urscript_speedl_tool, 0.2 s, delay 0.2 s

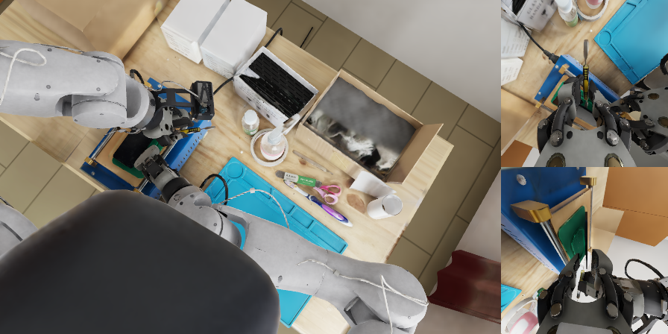R -215 783 185, -61 44 66, -38 -89 25, 21. L -146 776 241, 34 94 4, 11 0 -99, 9. Camera 941, 0 98 21, 100 0 0

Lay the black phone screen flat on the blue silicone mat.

speedl(in_tool([-0.004, 0.006, 0.109, -0.02, 0.08, -0.03]), a=5) # right
rq_move(212) # right
speedl(in_tool([0.000, 0.000, 0.000, 0.00, 0.00, 0.00]), a=5) # left
rq_move(255) # left
